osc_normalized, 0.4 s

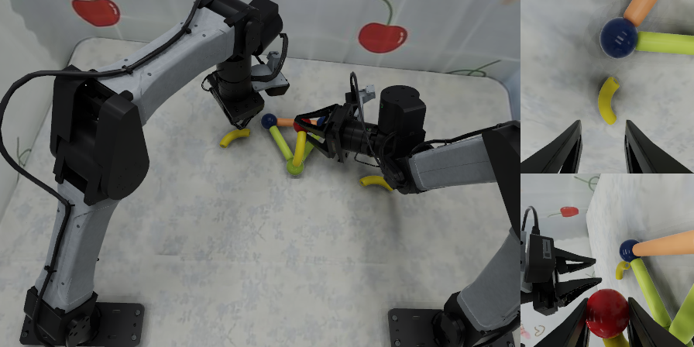R 359 -69 84, 41 86 -31, -16 -27 -95, 34. L 384 62 74, 0 4 -100, -85 -52 -2, 40. Camera -11 2 696, 40 2 -92, 2 -100 -1

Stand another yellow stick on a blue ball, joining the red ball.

[0.000, 0.000, 0.000, 0.000, 0.000, 0.000, 1.00, 0.000, -0.002, 0.001, -0.004, 0.003, -0.007, 0.18]
